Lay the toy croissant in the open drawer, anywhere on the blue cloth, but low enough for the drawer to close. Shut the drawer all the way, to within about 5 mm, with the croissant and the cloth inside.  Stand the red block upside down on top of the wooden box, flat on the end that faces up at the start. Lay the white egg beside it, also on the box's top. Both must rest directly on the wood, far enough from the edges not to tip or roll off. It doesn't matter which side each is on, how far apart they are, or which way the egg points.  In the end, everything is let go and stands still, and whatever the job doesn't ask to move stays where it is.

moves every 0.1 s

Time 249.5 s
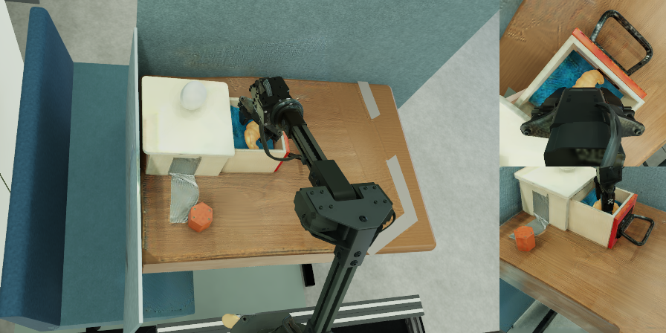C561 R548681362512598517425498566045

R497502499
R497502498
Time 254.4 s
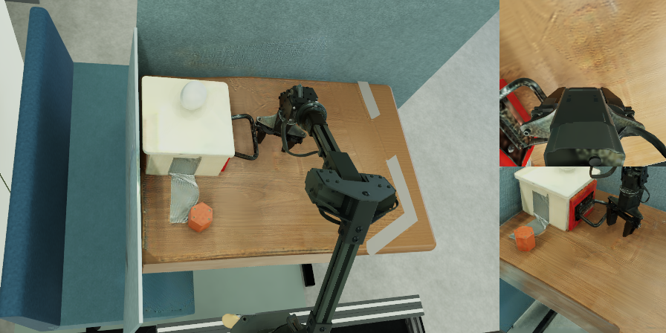C561 R560694362500600502403500524046

R490498500
R490498500
R490498500
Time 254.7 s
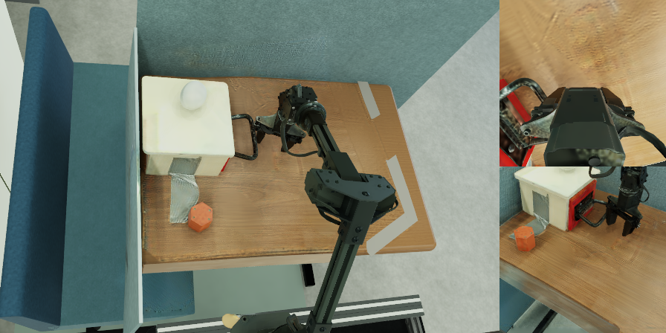C561 R559694362500600502403500524046

R491499500
R494500500
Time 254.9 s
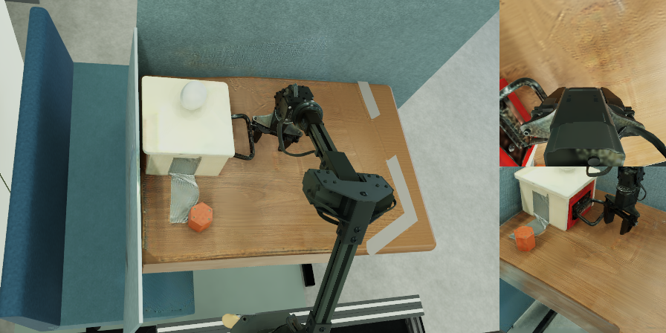C561 R557693362500600502403500522046

R497499500
R499499501
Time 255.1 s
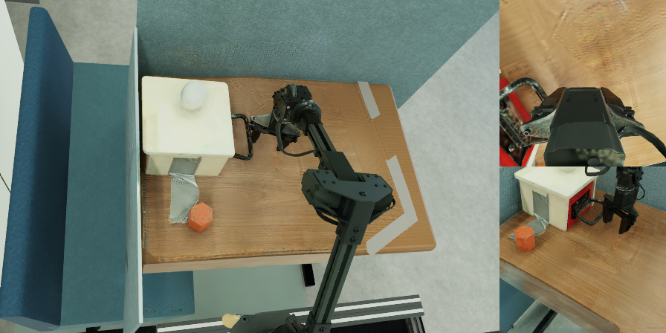C561 R557693362500600502403500522046

R501500500
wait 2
R510492501500500499500
R520484502501499498500
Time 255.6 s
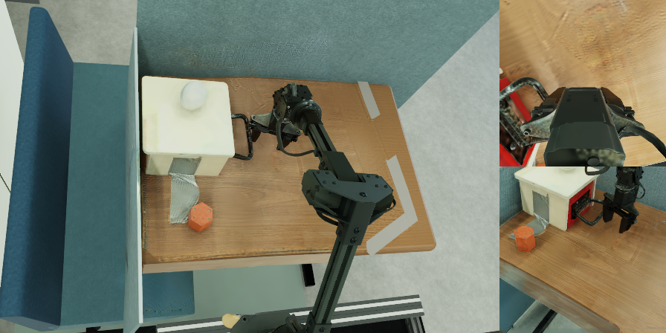C561 R557692362500600503402499522046

R513478494508489490500
R507476485514480482500
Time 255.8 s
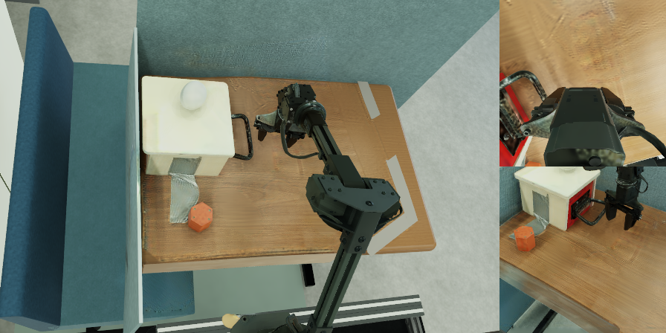C561 R559689362506600507402505517046

R496478479520470481500
R486482476523462482500
